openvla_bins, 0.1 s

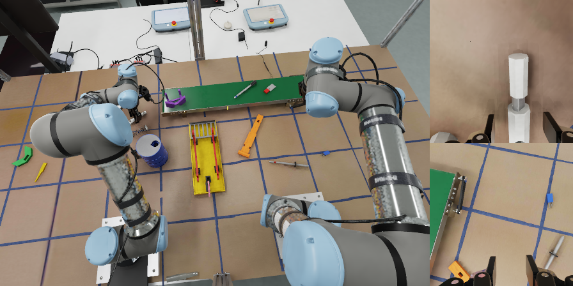R 364 -143 846, 25 32 92, 37 84 -39, 35. L -435 -133 1172, -17 56 81, 64 69 -34, 53. Camera 1019, -2 -42 -91

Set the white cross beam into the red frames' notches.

128 128 128 128 128 128 98 128 128 128 128 128 128 158
